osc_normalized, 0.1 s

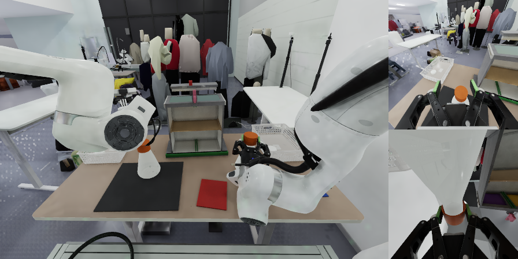R 508 -252 171, 96 -21 20, 21 98 5, 57. L 458 226 281, 87 37 -34, 39 -92 -1, 78. Camera -102 -43 547, 88 4 -47, 3 -100 -4

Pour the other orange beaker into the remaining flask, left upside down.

[0.001, 0.002, -0.016, -0.006, 0.001, 0.002, 0.56, 0.000, 0.000, 0.000, 0.000, 0.000, 0.000, -0.92]
